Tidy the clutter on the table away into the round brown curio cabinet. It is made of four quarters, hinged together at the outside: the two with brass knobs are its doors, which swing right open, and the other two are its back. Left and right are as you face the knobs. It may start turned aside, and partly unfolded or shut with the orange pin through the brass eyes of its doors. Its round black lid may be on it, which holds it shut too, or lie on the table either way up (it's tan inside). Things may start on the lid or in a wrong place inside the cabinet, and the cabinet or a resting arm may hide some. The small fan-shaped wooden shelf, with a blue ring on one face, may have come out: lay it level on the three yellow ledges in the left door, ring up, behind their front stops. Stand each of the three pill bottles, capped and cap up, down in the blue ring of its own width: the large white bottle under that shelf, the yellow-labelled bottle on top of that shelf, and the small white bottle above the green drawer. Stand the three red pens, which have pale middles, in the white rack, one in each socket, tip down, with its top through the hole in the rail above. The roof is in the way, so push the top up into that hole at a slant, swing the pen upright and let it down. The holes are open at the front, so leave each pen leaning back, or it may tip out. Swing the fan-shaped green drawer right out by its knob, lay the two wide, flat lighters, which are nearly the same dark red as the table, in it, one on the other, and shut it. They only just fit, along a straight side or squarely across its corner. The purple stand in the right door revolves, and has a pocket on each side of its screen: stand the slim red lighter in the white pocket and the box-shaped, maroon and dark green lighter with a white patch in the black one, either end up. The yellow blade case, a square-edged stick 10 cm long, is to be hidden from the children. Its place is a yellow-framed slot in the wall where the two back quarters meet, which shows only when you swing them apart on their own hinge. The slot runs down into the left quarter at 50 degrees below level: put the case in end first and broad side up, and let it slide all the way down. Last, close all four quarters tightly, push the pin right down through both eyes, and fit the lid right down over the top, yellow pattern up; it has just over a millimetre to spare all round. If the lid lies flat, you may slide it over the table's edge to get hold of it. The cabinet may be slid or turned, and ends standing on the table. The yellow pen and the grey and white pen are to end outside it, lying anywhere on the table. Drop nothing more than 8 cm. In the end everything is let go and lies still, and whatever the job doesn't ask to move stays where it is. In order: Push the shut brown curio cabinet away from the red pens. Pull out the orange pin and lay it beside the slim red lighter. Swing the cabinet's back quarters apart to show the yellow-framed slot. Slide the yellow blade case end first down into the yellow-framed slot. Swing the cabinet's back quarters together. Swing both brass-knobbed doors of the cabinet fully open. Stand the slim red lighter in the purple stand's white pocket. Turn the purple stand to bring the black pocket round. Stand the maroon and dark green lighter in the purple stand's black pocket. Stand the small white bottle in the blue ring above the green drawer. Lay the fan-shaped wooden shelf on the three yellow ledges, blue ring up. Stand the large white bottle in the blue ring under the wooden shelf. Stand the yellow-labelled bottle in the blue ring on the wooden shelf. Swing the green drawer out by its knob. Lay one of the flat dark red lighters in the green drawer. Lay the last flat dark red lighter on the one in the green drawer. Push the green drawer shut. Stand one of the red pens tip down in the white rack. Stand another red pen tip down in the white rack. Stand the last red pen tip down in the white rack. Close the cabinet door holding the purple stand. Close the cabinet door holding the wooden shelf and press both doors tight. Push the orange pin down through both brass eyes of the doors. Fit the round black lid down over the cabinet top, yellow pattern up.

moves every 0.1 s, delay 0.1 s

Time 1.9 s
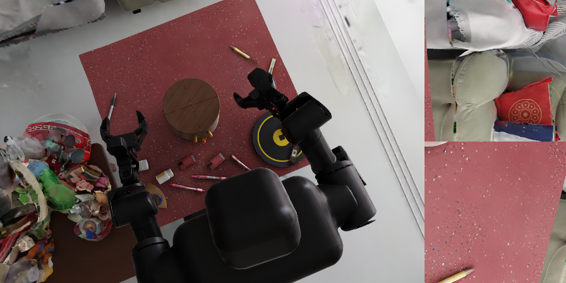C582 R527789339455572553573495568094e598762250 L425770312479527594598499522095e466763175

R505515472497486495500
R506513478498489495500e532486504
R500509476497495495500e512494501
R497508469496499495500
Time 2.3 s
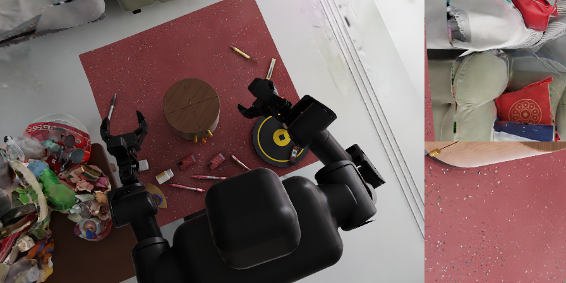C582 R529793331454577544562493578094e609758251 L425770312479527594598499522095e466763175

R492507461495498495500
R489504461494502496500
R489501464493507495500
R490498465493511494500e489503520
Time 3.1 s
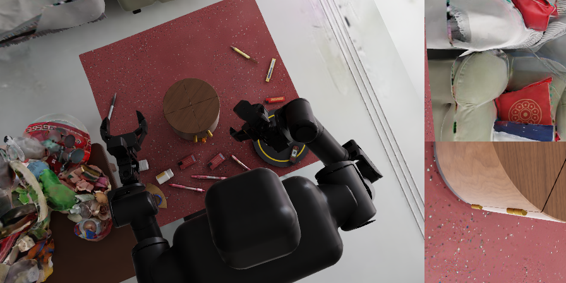C582 R523796309465585540569495572094e607758257 L425770312479527594598499522095e466763175

R475499461489514494500e510477561
R471502468490511494500
R477501481494509494500e497444603
R476503486494510494500e472440599
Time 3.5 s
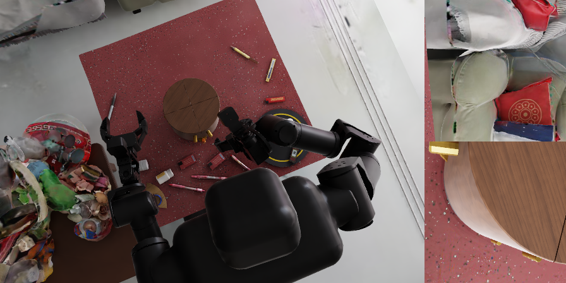C582 R512794297474591533580501559094e606750276 L425770312479527594598499522095e466763175

R475503491494512493500e455444584
R475502496495511494500e448453564
R486501501499506495500e464469536
R488500501500504497500
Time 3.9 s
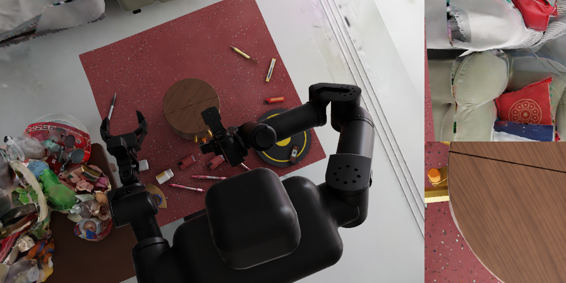C582 R502794293484595528588501547094e593734302 L425770312479527594598499522095e466763175

R487501497497504498500
R485499497498504499500
R489499499498504499500e479488510
R491499498499503498500e482487510
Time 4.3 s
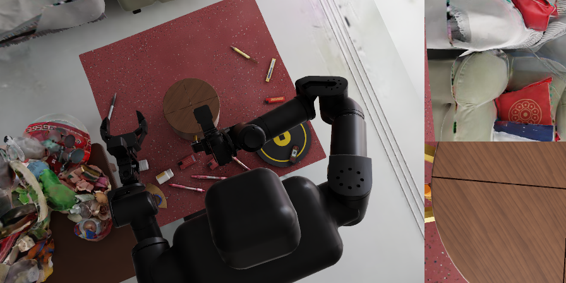C582 R497794292488596526591501541094e584730307 L425770312479527594598499522095e466763175

R492499500499502499500
R493500498499502499500
R494500499e486488507
R493499498499502499500e484484509
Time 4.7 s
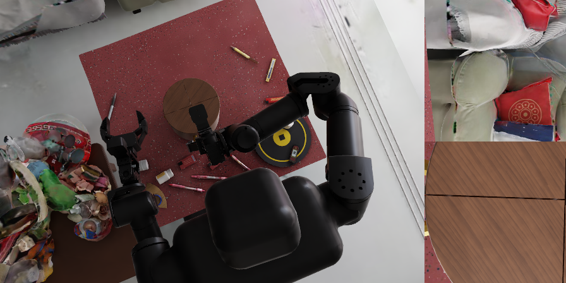C582 R494794291490596525593500537094e578727309 L425770312479527594598499522095e466763175

R495499501
R497500500
Re497495502
Re498495502
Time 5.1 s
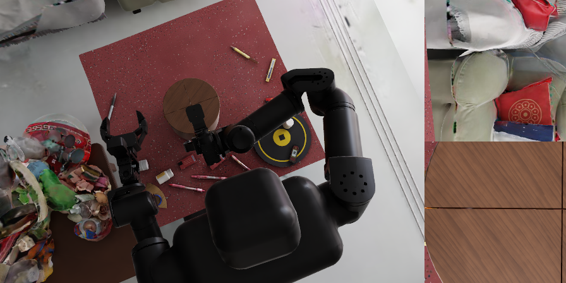C582 R492794291491597524593500536094e575724311 L425770312479527594598499522095e466763175

hold
hold
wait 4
R500508503499500500492
R499517506499500500492
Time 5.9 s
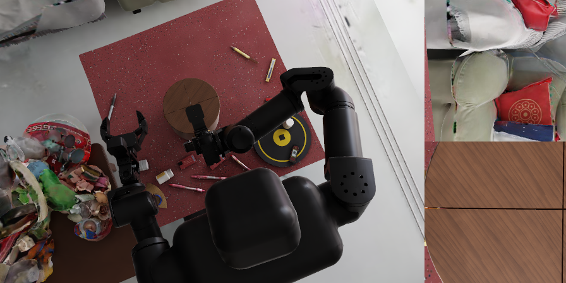C582 R492794291491597524593500536094e574723311 L425770312479527594598499522095e466763175

R500522509500501499493
R500522508e492493503
R499513504500500500473e492491504
R501504505501500499474
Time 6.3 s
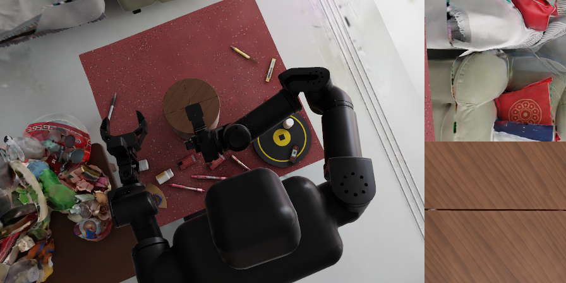C582 R491801293491597523593500536085e573723312 L425770312479527594598499522095e466763175

R501501502500500500478
R501501502500500500489
R501501502500500500489
R501501501500501500489
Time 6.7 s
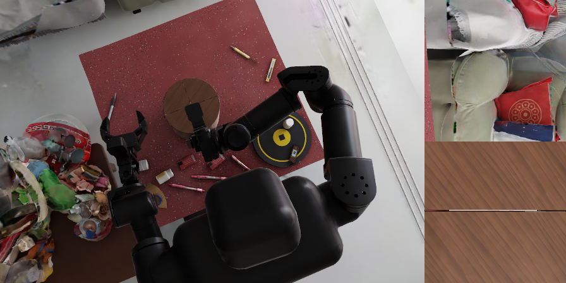C582 R491802294491597523593500536072e572721312 L425770312479527594598499522095e466763175

R500501513501500500490
R498501526
R497501536501500500490
R498500541e502482507
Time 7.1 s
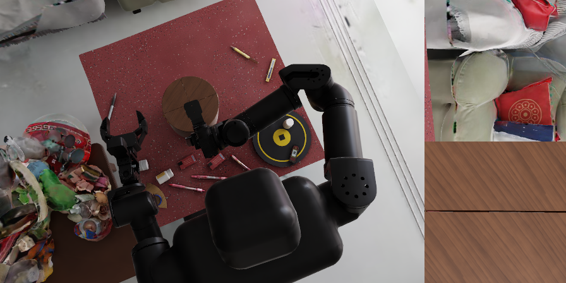C582 R490802297490597522592501539072e573719313 L425770312479527594598499522095e466763175

R499500541502501499490e501482507
R500500539
R500500528502501500490
R500500500500500500490
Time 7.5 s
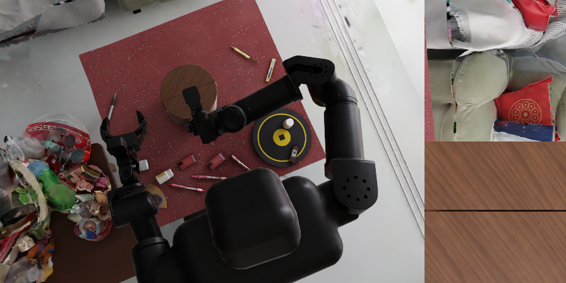C582 R489802307490597522592500539072e573715315 L425770312479527594598499522095e466763175

R500500500500500500490
R503502486498498499490
R500500492
R499500494
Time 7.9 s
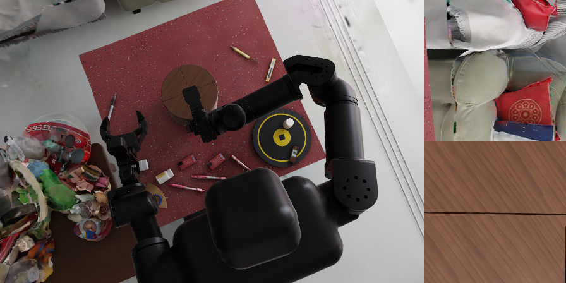C582 R489802307491597522592500540072e573714315 L425770312479527594598499522095e466763175

R499500497
R499500497
R499500497
R498500500
R498500503
R497500506501500501490
R497500508
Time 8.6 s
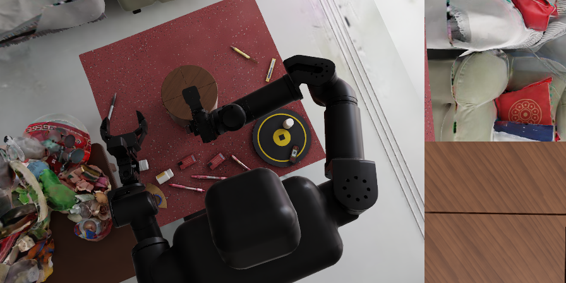C582 R489802306491597521592500540072e573714315 L425770312479527594598499522095e466763175

R496499511
R496499513502501501490e496493502
R497499511502502501515e496493502
R499499508502501500515
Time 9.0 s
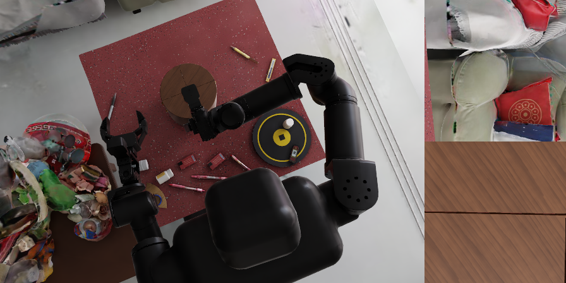C582 R488802308490597522592501540073e572713315 L425770312479527594598499522095e466763175

R500499506501501500513
R500500503500500500506
hold
hold
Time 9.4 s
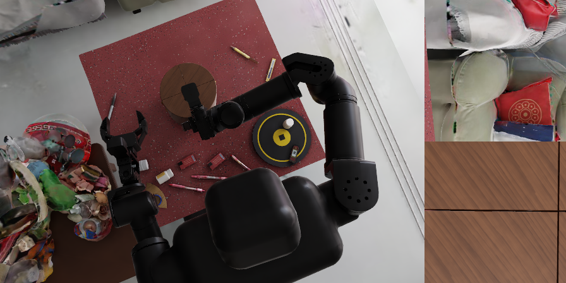C582 R488802310490597523592500539086e572712315 L425770312479527594598499522095e466763175

hold
hold
R502480496
R504461491
R500469494
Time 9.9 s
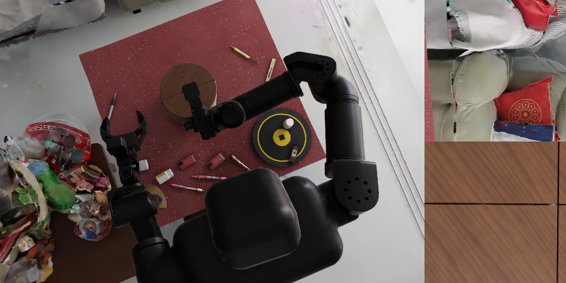C582 R489798309491597523592500539086e572711316 L425770312479527594598499522095e466763175

R499489498
hold
hold
R514496504504499502460
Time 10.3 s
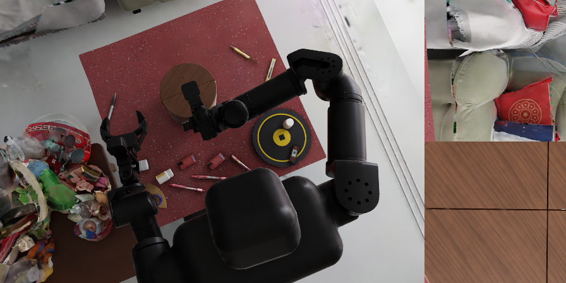C582 R489793308490597523592500539086e575708317 L425770312479527594598499522095e466763175

R527491508508497505460
R535490508509496506460
R524494504506498504461
R524495503507497504475
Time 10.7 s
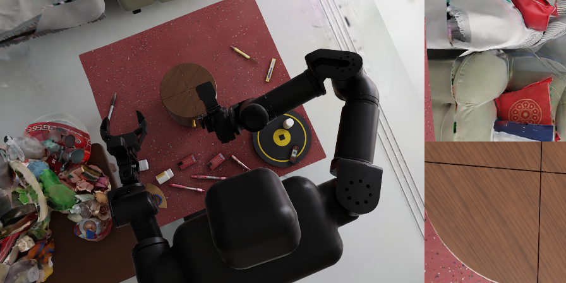C582 R499789311483593532591502542045e587706316 L425770312479527594598499522095e466763175

R528493506511495507485
R531495505509496506495
R527499501510496507500
R524500501514495509500
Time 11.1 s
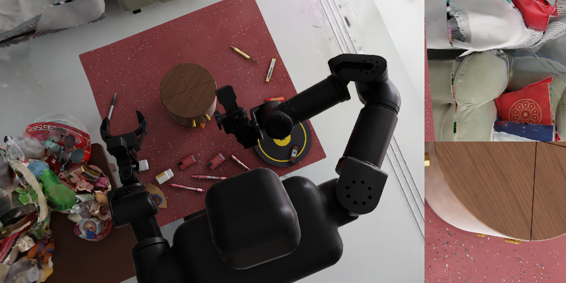C582 R508786315472585544588504548026e602706312 L425770312479527594598499522095e466763175

R521510494514494509500
R514515491513494509500
R508520488513494508500
R505522488514495508500
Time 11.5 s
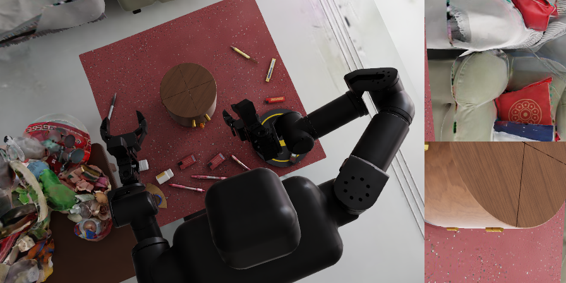C582 R514787315455568559582505556026e612711306 L425770312479527594598499522095e466763175

R495528484513494508500
R488533482513494508500
R491523487508497505500
R490523487506498503500e487529489
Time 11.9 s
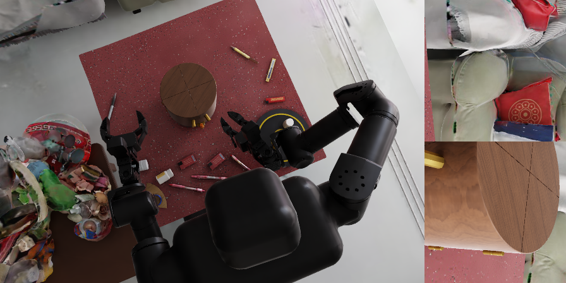C582 R511796310443549566577504563026e609725302 L425770312479527594598499522095e466763175

R481521487508497505500e482534487
R479526484508497505500
R486518490506498503500
R488515492504498502500
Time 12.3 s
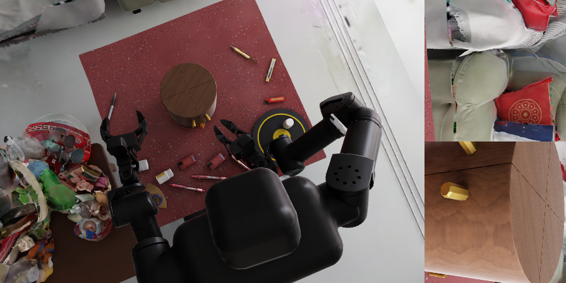C582 R504804305438538569575502567026e602736297 L425770312479527594598499522095e466763175

R487513493504498503500
R487512492504498503500
R490511493503499502500e494516486
R492508495503499502500e497513487
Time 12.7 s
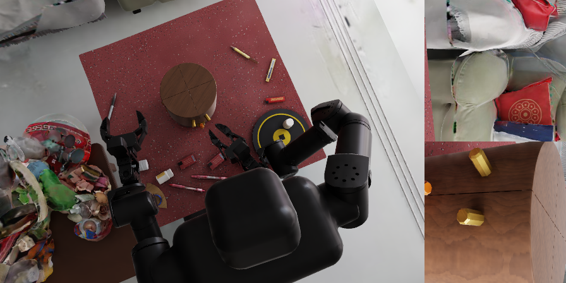C582 R499809303435532569573501568026e597743294 L425770312479527594598499522095e466763175

R494507495
R494505496502499501500
R494504496
R494505496502499501500
